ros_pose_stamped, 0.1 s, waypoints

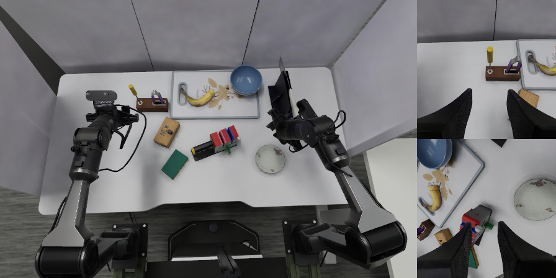R 329 -190 223, 34 21 -92, -70 -60 -40, 29. L 394 295 260, 68 0 -74, -3 -100 -2, 41. Camera 59 30 998, 30 -1 -95, -2 -100 0
right_pose: {position: {x: 0.3293, y: -0.1901, z: 0.2230}, orientation: {x: -0.886, y: 0.415, z: -0.112, w: 0.172}}
right_gripper: {position: 0.0288}
left_pose: {position: {x: 0.3937, y: 0.2950, z: 0.2596}, orientation: {x: -0.932, y: 0.018, z: -0.362, w: 0.005}}
left_gripper: {position: 0.0406}

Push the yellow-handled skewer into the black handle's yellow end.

right_pose: {position: {x: 0.3786, y: -0.1276, z: 0.1260}, orientation: {x: -0.827, y: 0.551, z: 0.001, w: 0.117}}
right_gripper: {position: 0.0277}
left_pose: {position: {x: 0.4776, y: 0.2944, z: 0.1966}, orientation: {x: -0.935, y: 0.014, z: -0.354, w: -0.003}}
left_gripper: {position: 0.0403}
